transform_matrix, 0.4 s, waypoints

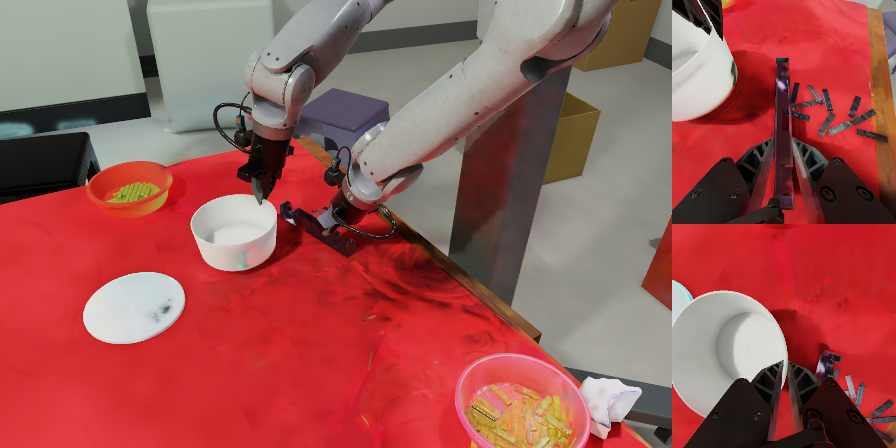R 370 -226 82, 16 -11 -98, -86 -50 -8, 3. L 269 -135 27, 15 -51 -85, -96 -28 0, 21. Camera 682 623 683, -39 -70 -59, -87 49 0
right matrix: 0.481 -0.862 0.158 0.370 -0.859 -0.500 -0.112 -0.226 0.175 -0.082 -0.981 0.082; gripper: 0.003
left matrix: 0.240 -0.959 0.149 0.269 -0.812 -0.282 -0.511 -0.135 0.532 0.001 -0.847 0.027; gripper: 0.021

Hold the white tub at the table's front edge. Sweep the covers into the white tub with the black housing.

right matrix: 0.475 -0.865 0.163 0.371 -0.862 -0.495 -0.112 -0.229 0.177 -0.087 -0.980 0.097; gripper: 0.000
left matrix: 0.242 -0.959 0.148 0.269 -0.812 -0.284 -0.510 -0.135 0.531 0.003 -0.847 0.027; gripper: 0.016
